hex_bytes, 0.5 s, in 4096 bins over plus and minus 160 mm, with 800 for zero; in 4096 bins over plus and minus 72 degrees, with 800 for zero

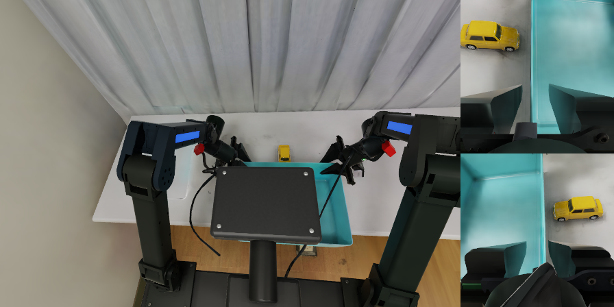R 212 687 338, -71 70 -3, 8 12 99, 31. L -23 689 361, 69 70 -16, -9 -12 -99, 30. Camera 778, -11 85 52, 99 13 0

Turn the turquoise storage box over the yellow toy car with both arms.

80E8078427FD800805FFF81F80A8377F980A7F5FFF
